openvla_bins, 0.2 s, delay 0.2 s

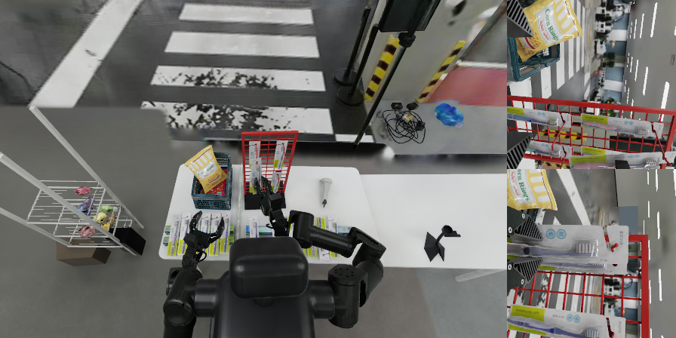R 28 50 1166, -31 -73 61, 95 -26 18, 21. L -190 204 1225, 32 -78 54, 95 23 -22, 106. Camera 1429, 1 -54 -84

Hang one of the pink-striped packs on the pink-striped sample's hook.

125 112 141 136 135 142 35 128 128 128 128 128 128 255
